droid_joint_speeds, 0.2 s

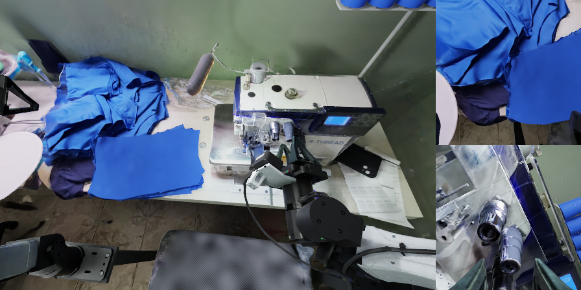R joints 68 96 33 63 65 -64, 277 -128 206, 100 4 0, 2 -44 90, 37. L joints 14 77 98 -85 5 12, 268 451 318, 45 2 -89, 2 -100 -2, 98. Camera 56 6 575, 50 7 -86, 9 -100 -3

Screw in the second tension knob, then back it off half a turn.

[-0.04, 0.02, 0.07, -0.08, -0.01, -0.13, 0.62, 0.00, 0.00, 0.00, 0.00, 0.00, 0.00, 0.00]
